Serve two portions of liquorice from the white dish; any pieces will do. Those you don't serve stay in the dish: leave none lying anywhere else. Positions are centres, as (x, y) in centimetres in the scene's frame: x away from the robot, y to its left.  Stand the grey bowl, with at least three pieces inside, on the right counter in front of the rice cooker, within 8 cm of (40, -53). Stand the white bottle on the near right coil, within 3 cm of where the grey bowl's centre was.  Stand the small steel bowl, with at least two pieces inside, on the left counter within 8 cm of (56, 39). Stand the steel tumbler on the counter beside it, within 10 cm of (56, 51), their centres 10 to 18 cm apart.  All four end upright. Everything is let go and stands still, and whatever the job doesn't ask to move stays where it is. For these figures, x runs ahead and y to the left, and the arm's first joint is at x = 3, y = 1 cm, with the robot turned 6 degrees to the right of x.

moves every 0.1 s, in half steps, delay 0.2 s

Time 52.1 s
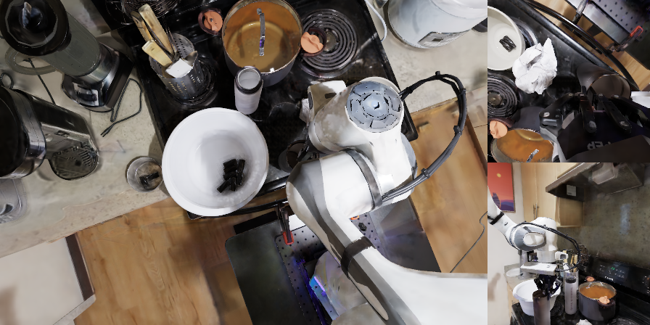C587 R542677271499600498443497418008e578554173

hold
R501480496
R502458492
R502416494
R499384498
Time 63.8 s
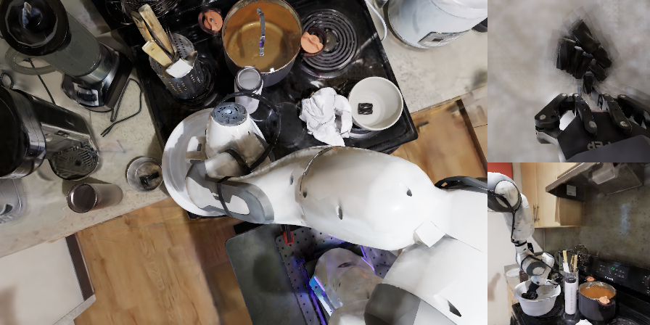C587 R485717243488590457563473427025e556569226

R508506502
R506504502
R505504504
R505504504
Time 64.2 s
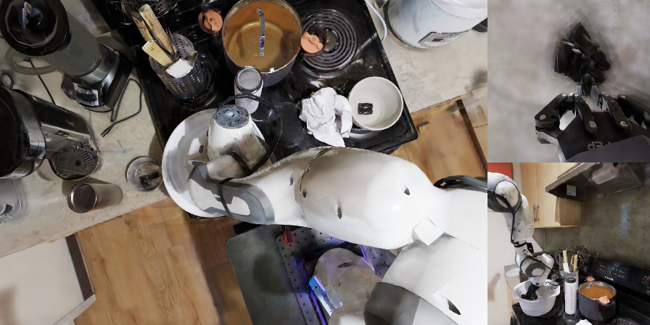C587 R485718242488590458563474427025e556569226

R505504504
hold
hold
hold
hold
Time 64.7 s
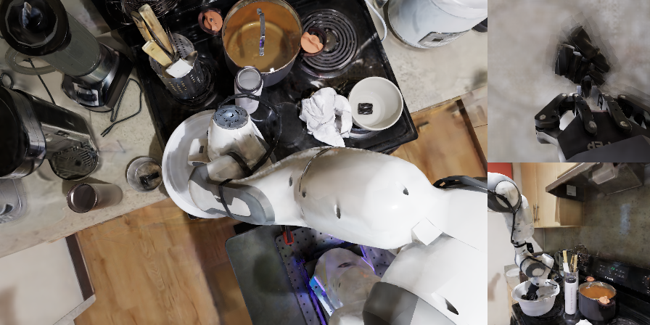C587 R486719243490590458564474428025e556569226

hold
R496500499500502500476
R492500498501504498476
R494500498501504498478
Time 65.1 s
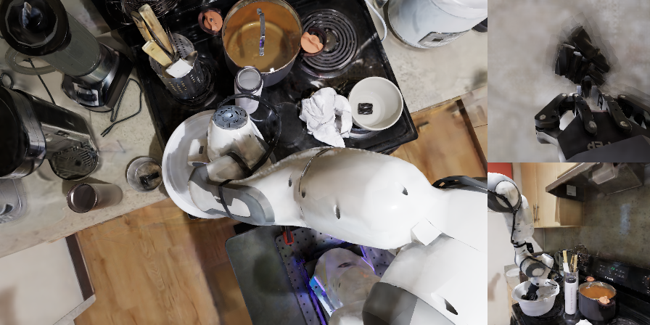C587 R486719243490590458564474428022e555569226

R497498497500502500485
R499498498500502500485
R499496498500502500485
R502488501
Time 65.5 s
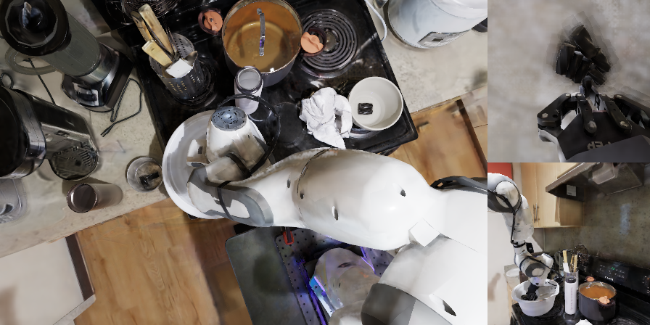C587 R486719242490591459563474427015e555568225

R505478504
R505458512
R505438518
R506422523
R503412526
R500428515
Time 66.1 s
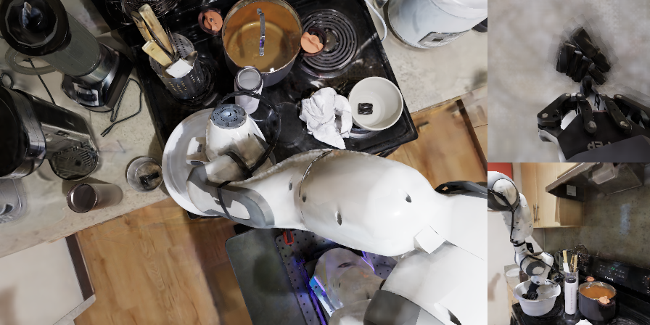C587 R486714246490591460563475427015e556567223

R499448502
R499468491493502502490
R500478487493502502490
R500482487493502502490
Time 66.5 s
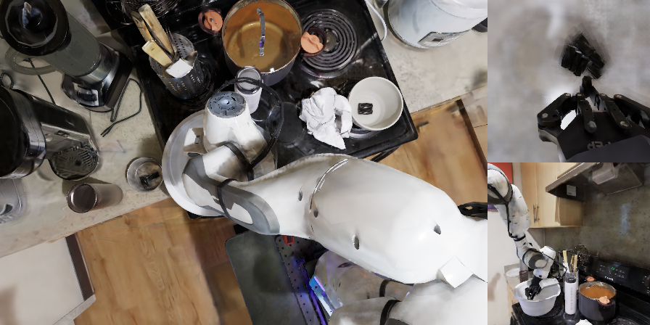C587 R486708249491592461563475426015e557564219

R500482487493502502490
R499484491495502503490
R499486496
R500492500
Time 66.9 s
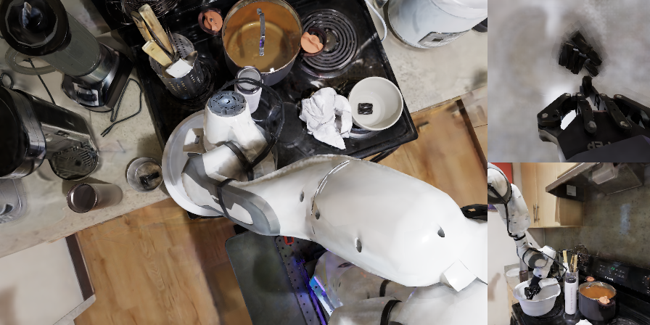C587 R486707247490591459562473426015e558564219

hold
hold
hold
hold
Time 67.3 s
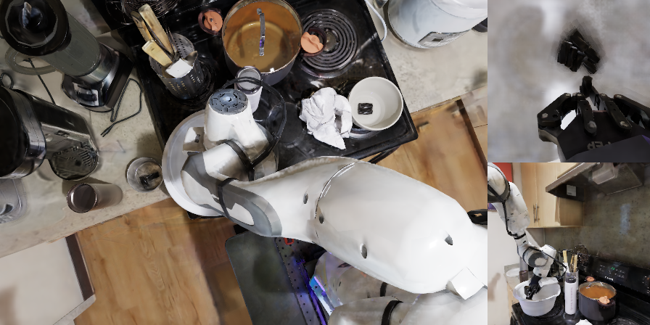C587 R486706247489590459562474426015e558563218

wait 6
R509484505
R515466511500502500490
R532434526502506499490
R546406541507510498490
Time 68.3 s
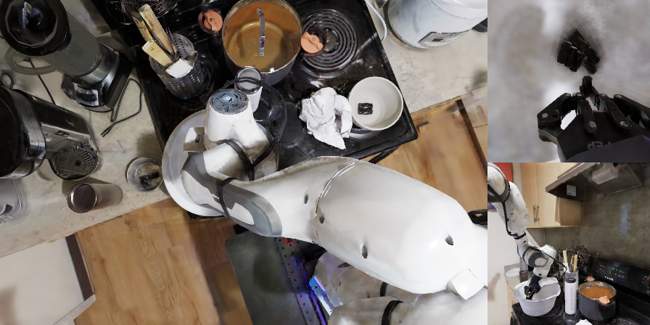C587 R486705247489590458562473426015e559562216

R572384553511514497490
R593376558513516498490
R616384559514520496490
R634398556514522494490
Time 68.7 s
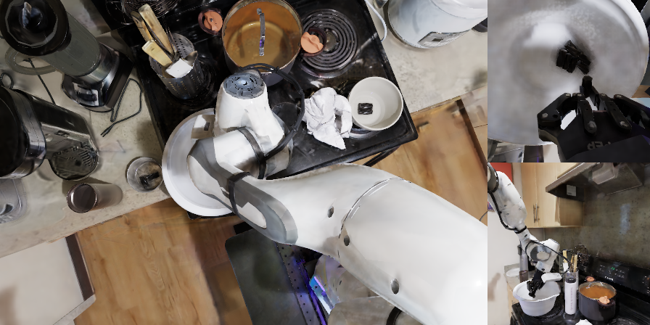C587 R496690256486591461557475421015e562558204

R645420553516524495490
R649438554516526495490
R649462558516528496490
R648480562514528496490
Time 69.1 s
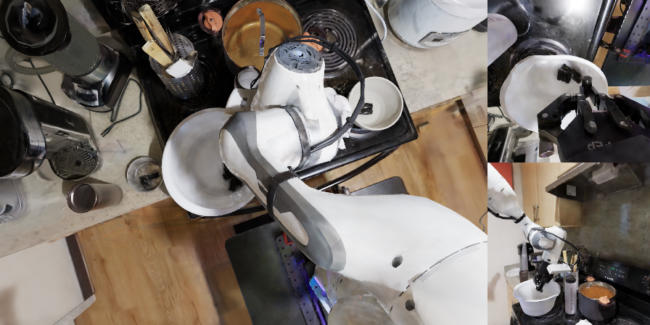C587 R514679265484594468547479414015e565555192

R648500569514528494490
R650514577515528492490
R651528582517526491490
R650538584517526491490
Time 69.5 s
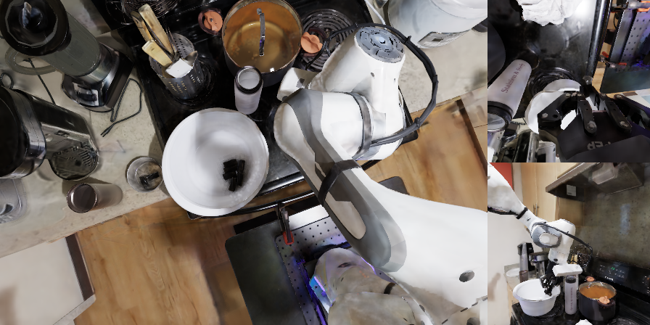C587 R535676275480595477533484407015e568554187

R648548583515526492490
R646554583513524491490
R646558584513522491490
R644558588513522491490
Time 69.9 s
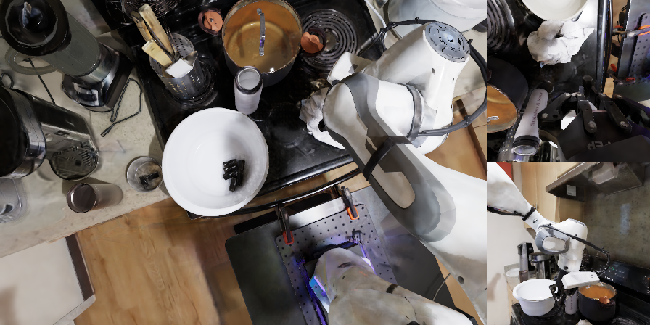C587 R557681285479597487519491402015e571554191

R645554593511520493490
R644550596511518493490
R633544593508514494490
R622542588506512494490
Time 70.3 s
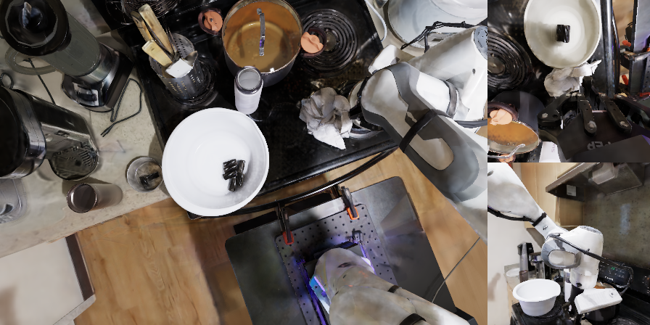C587 R578688295480598496506497400015e577556200

R592538570504506495490
R569536555504504495490
R540526540502500494490
R525516529502500494490
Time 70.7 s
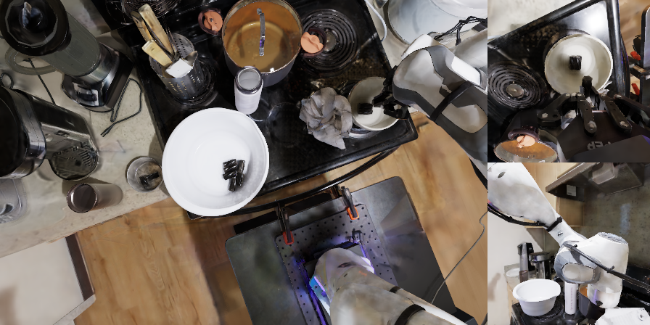C587 R593692303480598499500499400015e581558209

R516508524502498494490
R514504521502498492490
R513504521502498492490
R513504519502498494490
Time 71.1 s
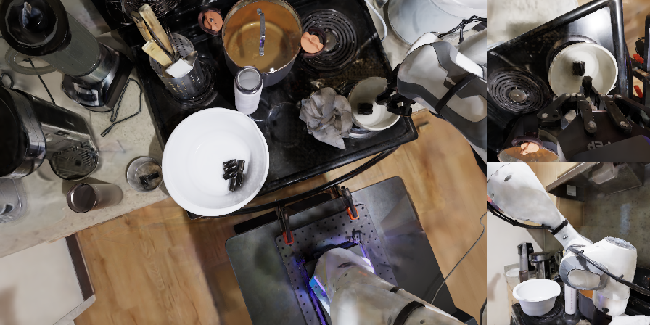C587 R595694304480598499500499400015e583559212

R510506516
R505506512
R504506507
R501502502
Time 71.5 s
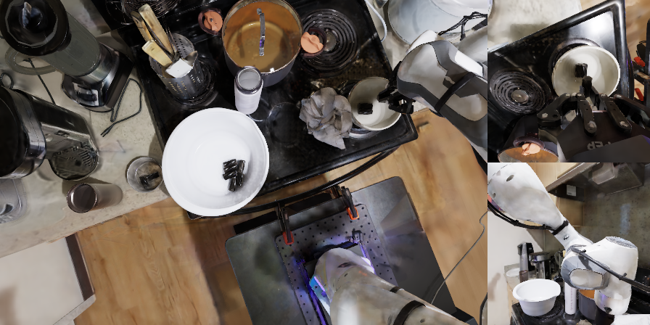C587 R596694306482598500501500400015e583560213

hold
hold
R499496498
R499498498
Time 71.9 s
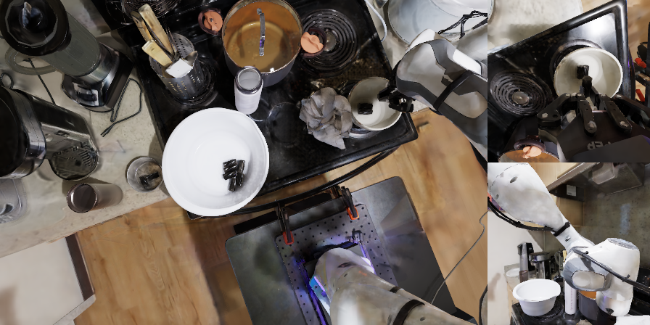C587 R596695307482598500501500400015e583560214

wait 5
R498504501
R497510503
R493538504
R489566503
R487582502
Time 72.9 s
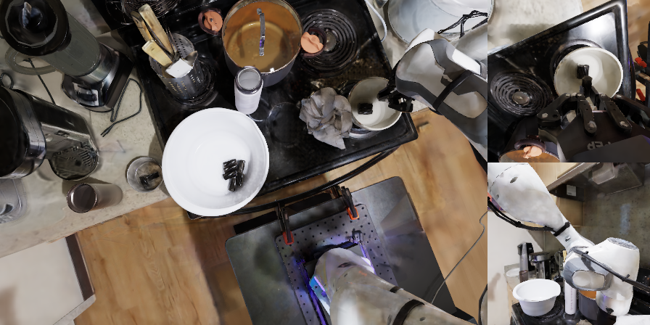C587 R596695307482598500501500400015e584561215

R485590500
R485576500
R487562500
R487546502
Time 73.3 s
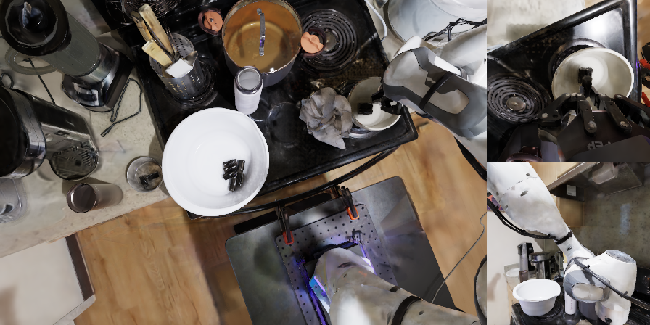C587 R595706307483599499501499400015e585563220

R489534503
R489526503
R489522503
R487516500503500503514
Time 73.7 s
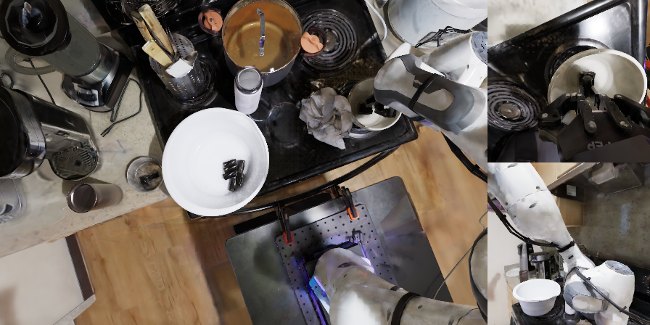C587 R594711307484599498501499400015e586566224

R489512496503500503509
R490490493503500503509
R493470488
R499438491499518502500
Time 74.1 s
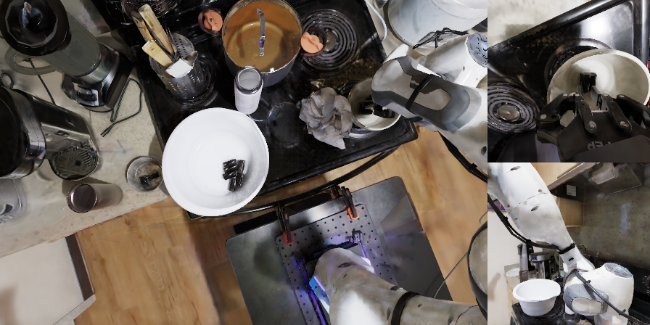C587 R594712307484599499501499400025e585566224

R503408490496536501500
R508394488490554499511
R510392488488562498511
R516402490486566498508
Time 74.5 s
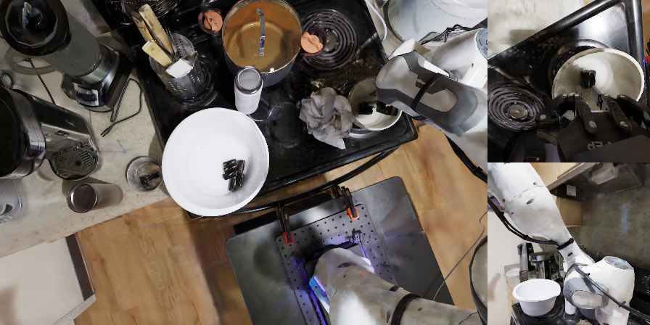C587 R595704308485599501487499401026e584563220

R521412494484568497500
R533428502482570497500
R542440507482570497500
R555462519483570495500
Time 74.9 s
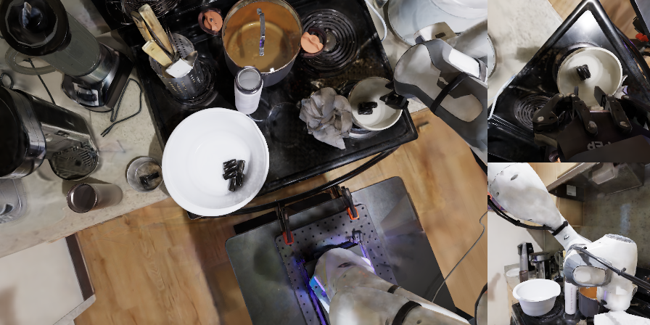C587 R599690308487599500453494412034e582560213

R565482528482568497500
R560518531484564497500
R555548532484560497500
R533568521486544498500
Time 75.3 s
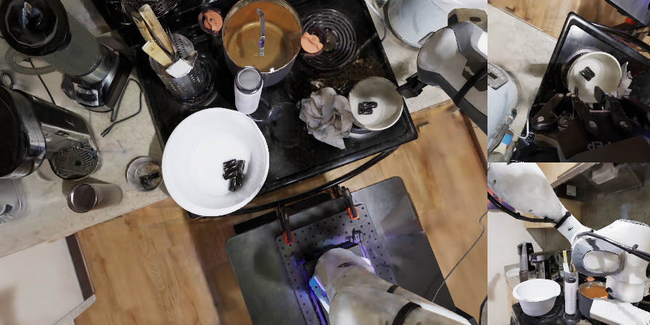C587 R608684311489599499425491434034e583560213

R516572509488530498500
R504552507492516500500
R500530508496508499500
R501512511
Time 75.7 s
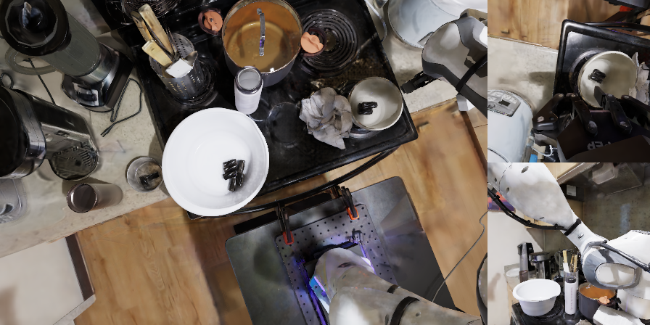C587 R612693312490599495414488451034e585563219

R503504509
R504502507
R505504506
R503504505
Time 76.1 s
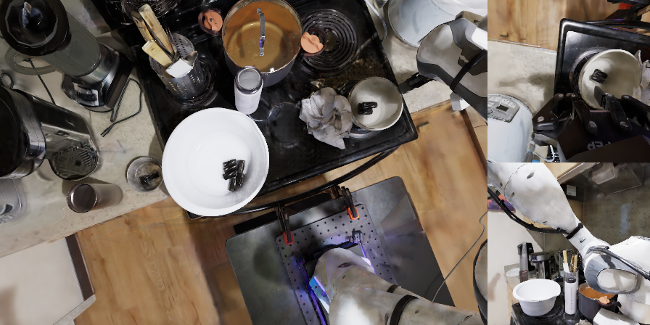C587 R612694313490599494413488452034e585564221

R501506504
R499504502
R499504502
hold
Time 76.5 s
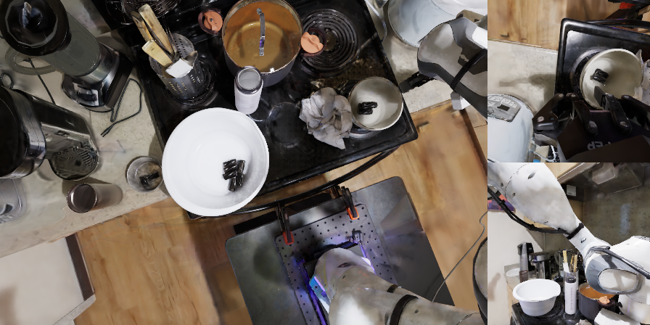C587 R612694313490599494413488452034e586564221

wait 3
R501516502
R503534505
R501552504
R498566501
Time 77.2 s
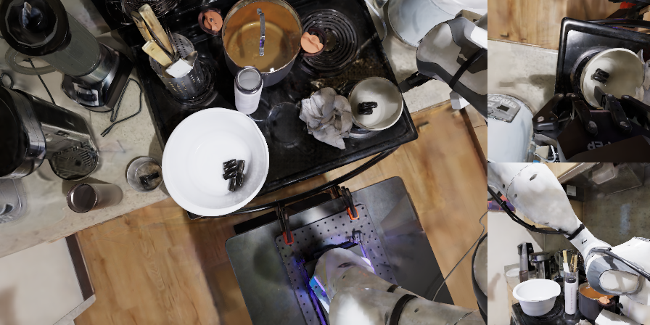C587 R612697314490599494413489452034e586566224

R496562501
R492554500
R492540500
R490530499
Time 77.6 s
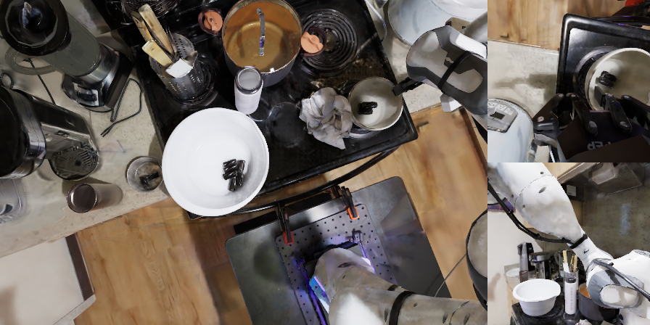C587 R613705314491599493413489452034e587568227

R490520499
R490516499
R489508495503500505467
R488504490502500507467
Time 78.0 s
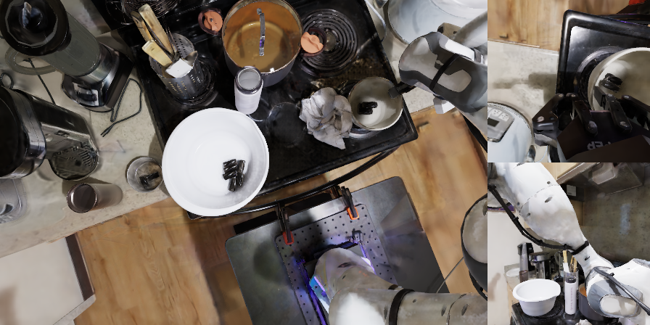C587 R613709314492599493413489452034e587570230

R488500492502500507469
R488498492503500505478
R490498491503500505487
R490498491503500505493
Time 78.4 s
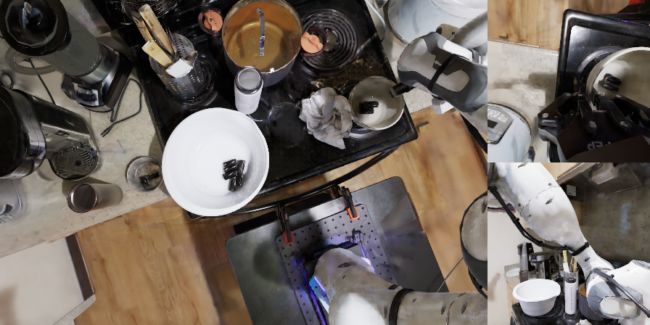C587 R612709314492599493413489452008e587570230

R493488489503500505493
R497478489503500505493
R505458489503500505493
R513438491503500505493
R514438494503500505493
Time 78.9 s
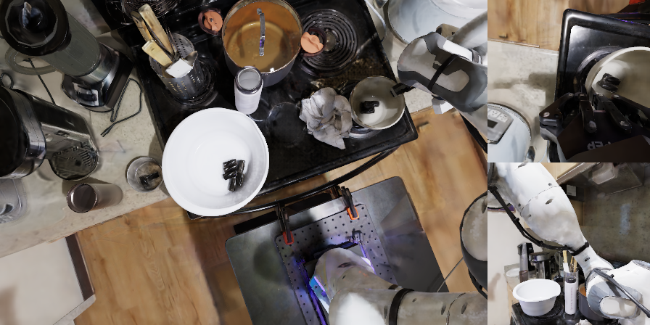C587 R613709314492599493413489452008e587570229

R512442495500500506494
R504454495500498506494
R497464495498498506494
R495470494498498506494
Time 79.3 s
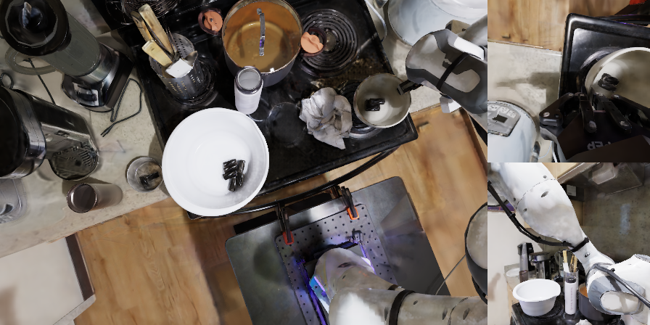C587 R615704314492600495412490453007e587568228

R495472494498498506494
R495472494498498506494
R495472494500498506494
R497474495500498506494
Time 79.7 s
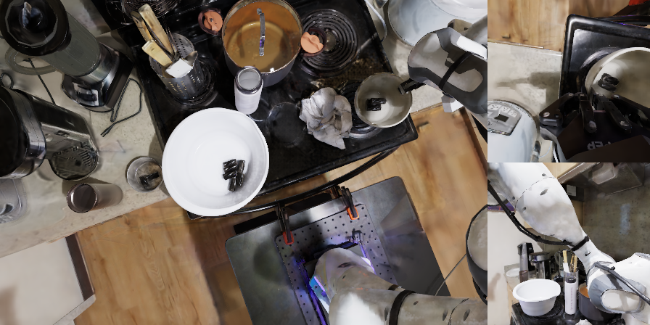C587 R615704314492599494412490453007e587568227

R497480497
R497488497
R496496499
R496504501
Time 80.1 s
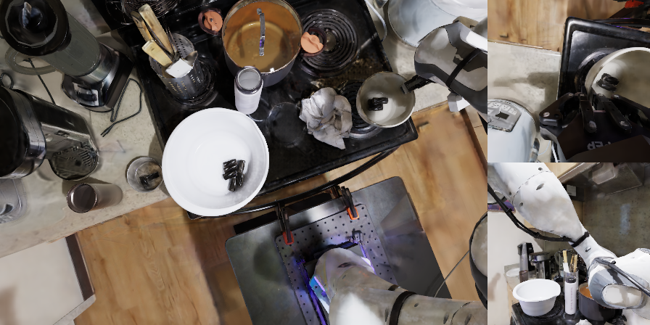C587 R615700313489599494413488452007e587567226

R496506501
R498506499
R498506499
R500506500
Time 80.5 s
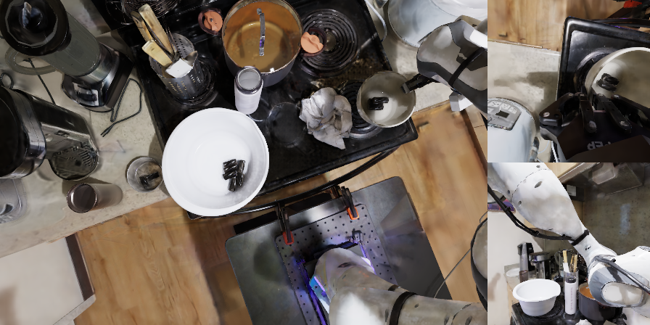C587 R615700313489599494413487452007e587567225

R501506498
R501506498
R500506500
R500504500
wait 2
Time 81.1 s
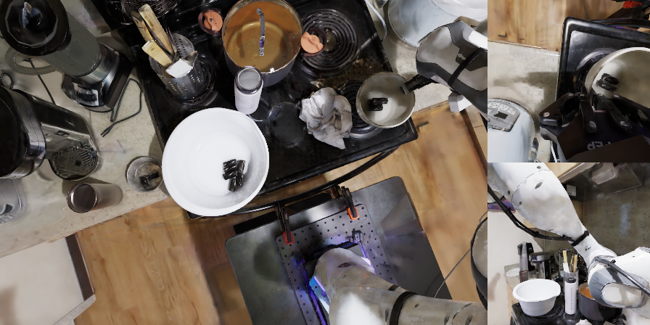C587 R614700313489599494413487452007e587567225

hold
hold
hold
hold
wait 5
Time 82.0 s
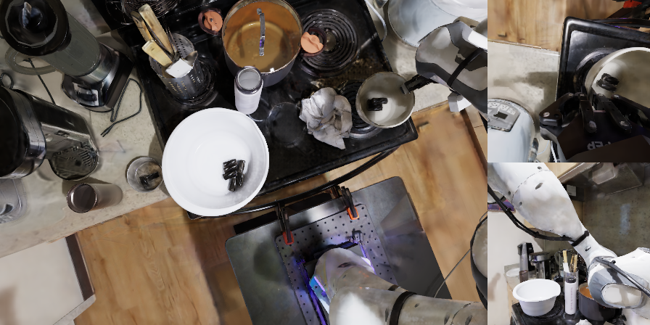C587 R615700313489599494413487452007e587567225

hold
R522500509500502500494
R542500519500504500494
R583500538500512500494
R615502556500516500494
R647508574498524499494
R663516583496528501494
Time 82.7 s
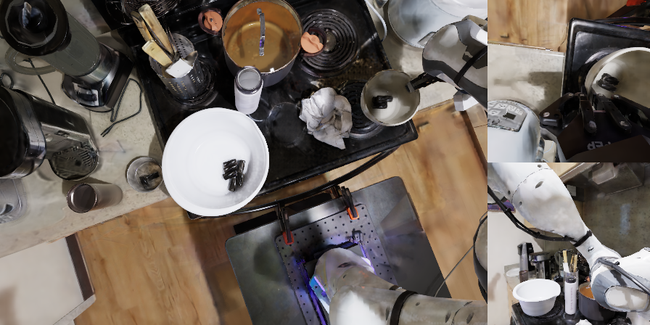C587 R622700316489599497411489457007e590569228

R667532589493530502494
R667548591493534502494
R646572584493532502494
R628590579493528502494
